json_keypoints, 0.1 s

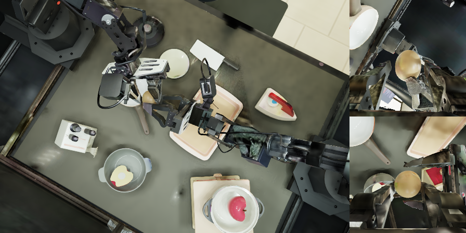R 74 -84 170, 42 49 -76, -38 86 34, 41. L 73 -77 162, 6 -99 -13, 58 -8 81, 53. Camera 152 34 773, -12 -7 -99, -48 88 0
{"right": {"points": [23.4, -142.6, 261.5, 85.6, -110.0, 159.6, 62.2, -57.7, 180.2]}, "left": {"points": [66.4, 42.1, 177.8, 94.3, -79.4, 191.4, 52.2, -73.8, 131.9]}}

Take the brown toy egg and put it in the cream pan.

{"right": {"points": [23.4, -142.6, 261.5, 82.9, -104.0, 161.9, 64.9, -63.7, 177.8]}, "left": {"points": [64.9, 70.6, 184.5, 93.0, -50.9, 199.2, 50.6, -45.5, 138.9]}}
